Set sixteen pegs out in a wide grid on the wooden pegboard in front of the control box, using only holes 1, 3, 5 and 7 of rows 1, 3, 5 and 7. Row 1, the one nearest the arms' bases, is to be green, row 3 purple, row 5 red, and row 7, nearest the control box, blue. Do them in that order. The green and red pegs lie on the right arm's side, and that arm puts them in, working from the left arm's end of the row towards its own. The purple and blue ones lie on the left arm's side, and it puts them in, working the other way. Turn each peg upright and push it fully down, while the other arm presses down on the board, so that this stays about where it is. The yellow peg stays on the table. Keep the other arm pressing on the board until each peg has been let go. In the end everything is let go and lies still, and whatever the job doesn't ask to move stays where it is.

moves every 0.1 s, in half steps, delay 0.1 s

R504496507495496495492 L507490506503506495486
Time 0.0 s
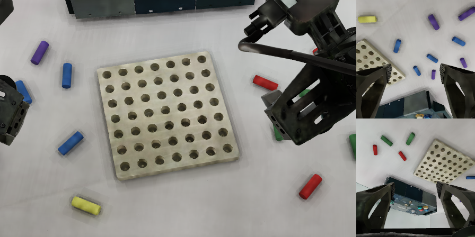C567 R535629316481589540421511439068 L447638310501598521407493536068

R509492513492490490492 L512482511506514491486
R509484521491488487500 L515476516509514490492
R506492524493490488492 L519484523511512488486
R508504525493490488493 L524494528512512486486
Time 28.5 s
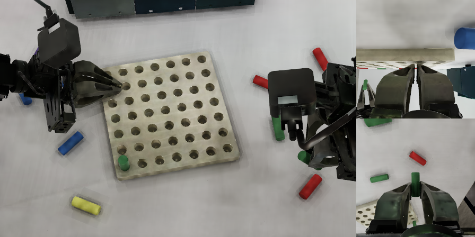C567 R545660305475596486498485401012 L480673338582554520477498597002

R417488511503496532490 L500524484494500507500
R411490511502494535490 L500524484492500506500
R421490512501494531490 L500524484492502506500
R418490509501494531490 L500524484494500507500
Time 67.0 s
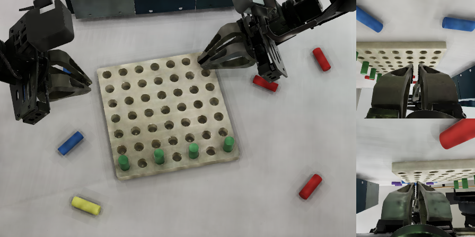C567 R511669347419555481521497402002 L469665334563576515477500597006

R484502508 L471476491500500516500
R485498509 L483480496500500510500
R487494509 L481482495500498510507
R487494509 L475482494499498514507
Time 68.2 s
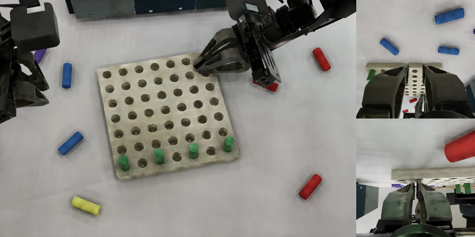C567 R509672347419555482520498402002 L454661328539592509477500597018

R490500508 L467488490498498518500
R490504506 L467490490498500518507
R491506502502498499500 L469490490498500518507
R494510501 L469490490498500516500
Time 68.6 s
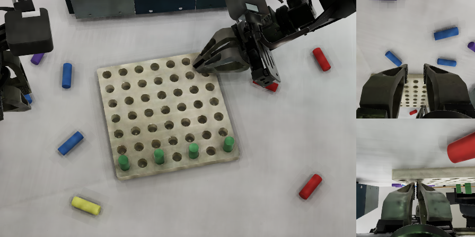C567 R509672347418555482520498402002 L448661326529596506477501597023

R494512499501498496500 L470490489498500516500
R497514497 L470490489498500518500
R497518495501498494500 L470492489498500518506
R499522494499498494500 L469492490500500518506
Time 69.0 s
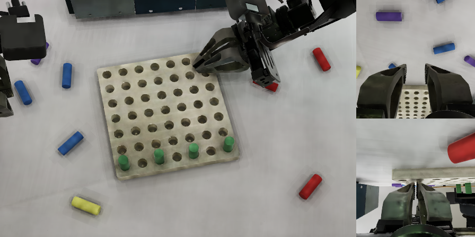C567 R509672347418554482520498402002 L442661324518598504476501597026

R500526492499498494500 L470494489498500518500
R500530490500498492500 L472494489498500518500
R501530488498498491500 L472496489498502518500
R500530490498498491500 L474496488498502518500
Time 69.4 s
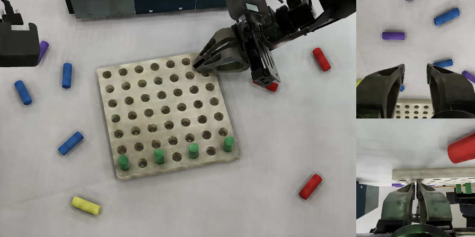C567 R509672347418554482520498402002 L435661322507600501475501597030

R500528490500498492500 L476496490498502518500
R500530490500498492500 L476498490498502518500
R500528490500498492500 L476498490498502516500
R500528490500498492500 L474500488498502518500
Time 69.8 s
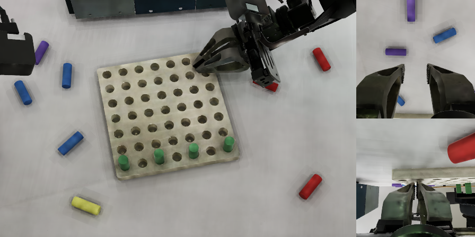C567 R509672347418554482520498402002 L429662320495600499475500597030

R500528490500498492500 L475504486496502517500
R500528490500498492500 L476506488496502517500
R500528490500498492500 L478508488496502517500
R500528490500498492500 L480508489496502516500
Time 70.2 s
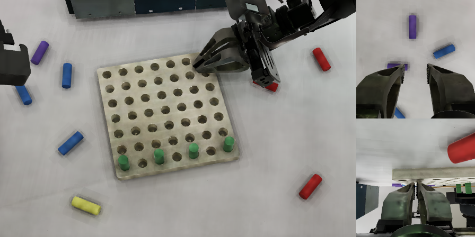C567 R509672347418554482520498402002 L424663318485599496475500597030

R500528490500498492500 L482506489497502514500
R500528490500498492500 L484506490497502512500
R500528490500498492500 L487506493497502512500
R500528490500498492500 L489506493497502512500
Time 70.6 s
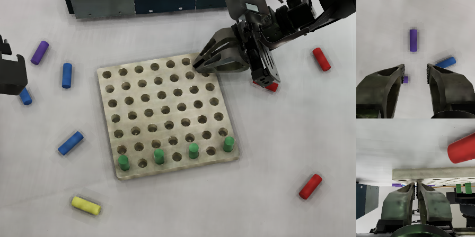C567 R509672347418554482520498402002 L420664316476597494476500597030

R500528490500498492500 L491506494500502510500
R500528490500498492500 L494506492498500508500
R500528490500498492500 L495506495498500508500
R500528490500498492500 L495504497500500508500
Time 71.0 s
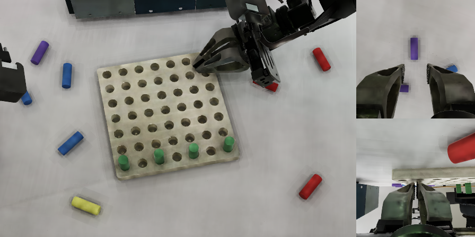C567 R509672347418554482520498402002 L417666315471595493475500597030

R500528490500498492500 L495504495499502506500
R500528490500498492500 L499502496
R500528490500498492500 L499502496499500504500
R500528490500498492500 L499504498501500506500
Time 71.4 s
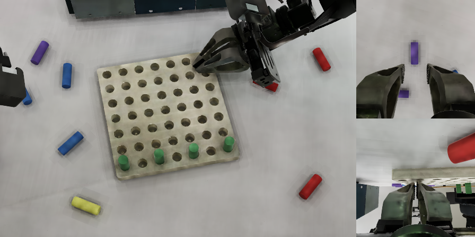C567 R509672347418554482520498402002 L415667314468594492476500597030

R500528490500498492500 L499506498500500508500
R500528490500498492500 L499506496499502506500
R500528490500498492500 L499506496499502506500
R500528490500498492500 L499504496
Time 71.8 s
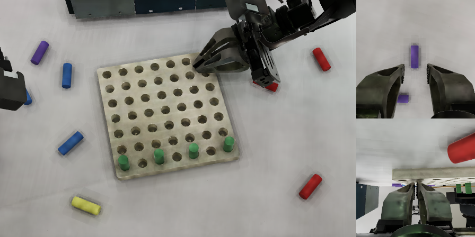C567 R509672347418554482520498402002 L414668314464593491475500597030

R500528490500498492500 L500504498499500504500
R500528490500498492500 L500504498499502506500
R500528490500498492500 L500506498501502506500
R500528490500498492500
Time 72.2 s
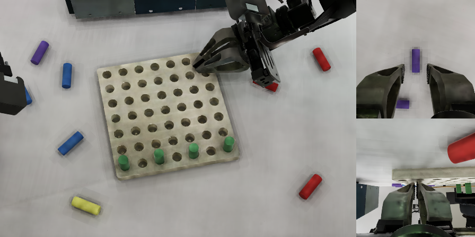C567 R509672347418554482520498402002 L413669313462592490475500597030

R500528490500498492500 L504500499
R500528490500498492500 L505498497
R500528490500498492500 L506498499
R500528490500498492500 L506496499
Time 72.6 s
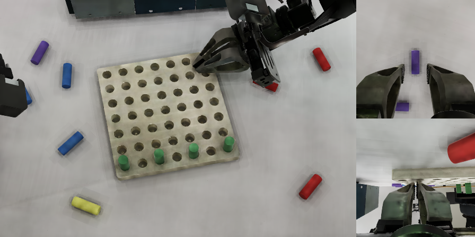C567 R509672347418554482520498402002 L413670313460591491476500597030

R500528490500498492500 L506496499
R500528490500498492500 L504496501
R500528490500498492500 L501496502
R500528490500498492500
R500528490500498492500
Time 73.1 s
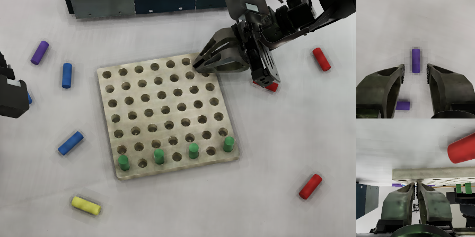C567 R509672347418554482520498402002 L413670313460591491476499597030

R500528490500498492500
R500528490500498492500
R500528490500498492500
R500528490500498492500
R500528490500498492500 L498510500499500506500
R500528490500498492500 L495518497497500512500
R500528490500498492500 L495528495495500513500
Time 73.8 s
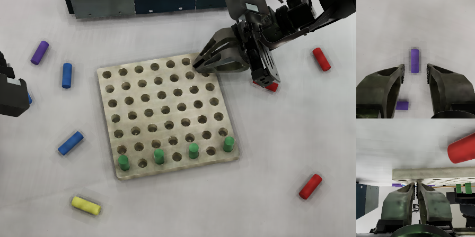C567 R509672347418554482520498402002 L413670313459591491475498597030

R500528490500498492500 L497530497493500511500
R500528490500498492500 L498530500496500507500
R500528490500498492500 L499526504
R500528490500498492500 L500526500
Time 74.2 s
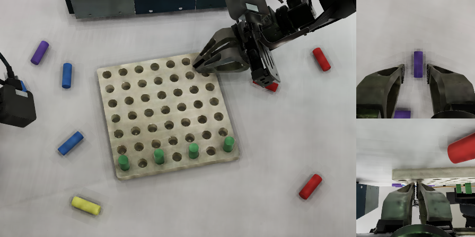C567 R509672347418554482520498402002 L412674312453588489475499597030

R500528490500498492500 L502524500
R500528490500498492500 L502516500498502500470
R500528490500498492500 L500510500498502500470
R500528490500498492500 L500506500498500500483
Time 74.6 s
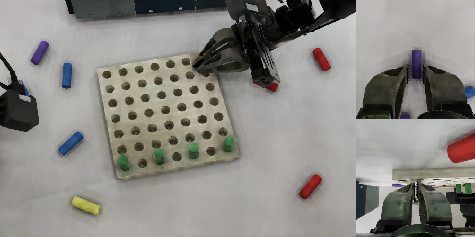C567 R509672347418554482520498402002 L412677312453587489476499597015

R500530490500498492500 L500508498498500500490
R500528490500498492500 L500508498498500500490
R500528490500498492500 L500508498498500500490
R500528490500498492500 L509478504500500490490
R500528490500498492500 L517450506502500484490
R500528490500498492500 L523448508504498483490
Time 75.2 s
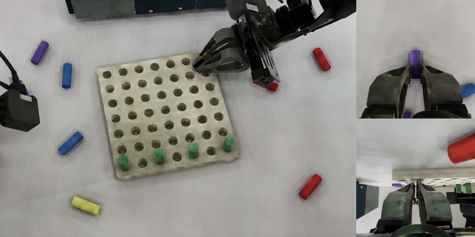C567 R509672347418554482520498402002 L414675313455589489477500597012

R500528490500498492500 L524464504504494484490
R500528490500498492500 L525480500503496486490
R500528490500498492500 L525482500503496486490
R500528490500498492500 L527482500503498486490
